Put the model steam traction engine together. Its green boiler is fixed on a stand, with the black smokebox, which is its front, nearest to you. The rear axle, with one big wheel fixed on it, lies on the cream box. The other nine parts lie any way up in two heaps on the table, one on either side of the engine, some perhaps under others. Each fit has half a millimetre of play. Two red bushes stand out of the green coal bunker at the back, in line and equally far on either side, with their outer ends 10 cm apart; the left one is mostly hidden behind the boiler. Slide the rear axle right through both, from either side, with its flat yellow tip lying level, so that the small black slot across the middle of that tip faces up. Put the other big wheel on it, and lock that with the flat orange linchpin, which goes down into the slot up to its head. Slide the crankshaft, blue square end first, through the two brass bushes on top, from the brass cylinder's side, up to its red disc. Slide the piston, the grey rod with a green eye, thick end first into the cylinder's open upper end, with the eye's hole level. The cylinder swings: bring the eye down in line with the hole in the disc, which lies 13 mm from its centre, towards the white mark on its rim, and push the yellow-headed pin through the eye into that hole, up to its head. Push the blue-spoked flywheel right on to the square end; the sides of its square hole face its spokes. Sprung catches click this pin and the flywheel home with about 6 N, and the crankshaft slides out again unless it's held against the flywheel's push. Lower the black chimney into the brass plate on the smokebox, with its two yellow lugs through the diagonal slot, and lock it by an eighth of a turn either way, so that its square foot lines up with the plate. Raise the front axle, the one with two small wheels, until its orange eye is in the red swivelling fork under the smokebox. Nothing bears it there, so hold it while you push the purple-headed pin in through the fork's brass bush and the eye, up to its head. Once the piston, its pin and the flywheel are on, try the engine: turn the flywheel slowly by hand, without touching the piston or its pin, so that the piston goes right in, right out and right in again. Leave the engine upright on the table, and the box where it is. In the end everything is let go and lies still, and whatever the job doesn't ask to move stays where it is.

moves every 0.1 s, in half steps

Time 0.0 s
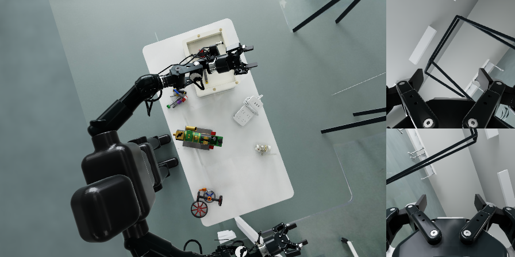C588 R619742149588487546507408461088e499742116 L567722333591459510460421547088e449740306

L489510496509504505460
L479520493518508508460
L468532496525510513460
L462538494530512517463
L458538492532512517475
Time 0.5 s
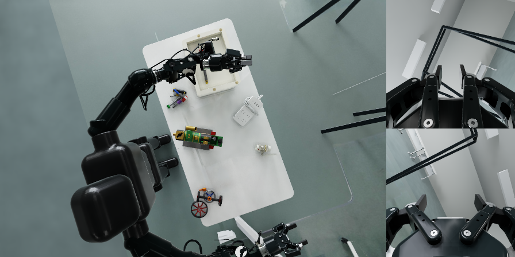C588 R619742149588487546507408461088e499742116 L560729329595468494472410533027e441738312

L458538494532512517489
L458538492530512517500
L458536494530512517500
L458536492530514517500
L458536494530514517500
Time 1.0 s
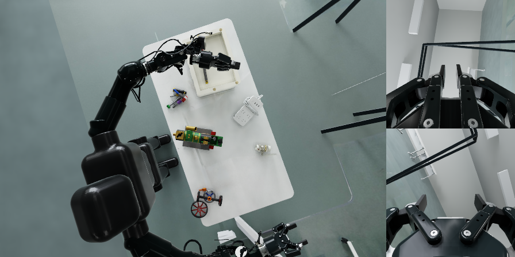C588 R619742149588487546507408461088e499742116 L551739327596485477487401511021e433734317

L460536493530512517500
L460534493530512517500
L461534491530514518500
L460534493530516518500
L461534491528516518500
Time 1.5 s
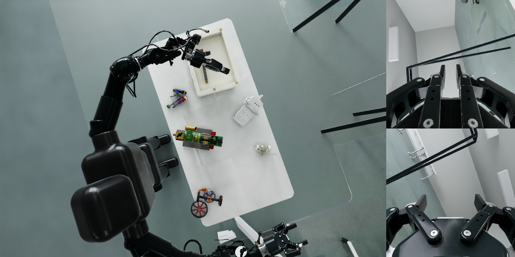C588 R619742149588487546507408461088e499742116 L539751324591512462505402481021e427728320

L462534494528514518500
L463534492528516518500
L463534490528516518500
L465536492528516518500
L465536490527518520500
